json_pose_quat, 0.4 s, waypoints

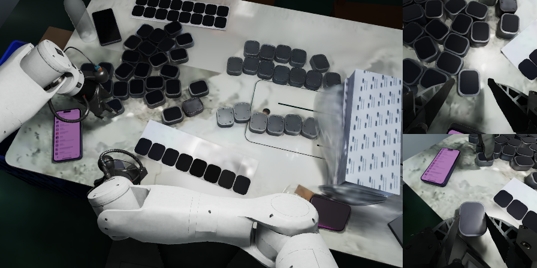R 317 226 36, 47 35 -81, 58 -82 -1, 49. L 520 303 42, 22 -29 -93, -79 -61 0, 74. Camera 111 -39 835, 41 7 -91, 16 -99 0
{"right": {"position": [0.317, 0.226, 0.036], "rotation": [0.099, -0.907, -0.288, -0.293], "gripper": 0.049}, "left": {"position": [0.520, 0.303, 0.042], "rotation": [0.082, 0.882, -0.434, 0.163], "gripper": 0.074}}

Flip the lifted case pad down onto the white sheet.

{"right": {"position": [0.318, 0.228, 0.033], "rotation": [0.096, -0.906, -0.289, -0.294], "gripper": 0.038}, "left": {"position": [0.521, 0.302, 0.038], "rotation": [0.082, 0.882, -0.435, 0.164], "gripper": 0.065}}
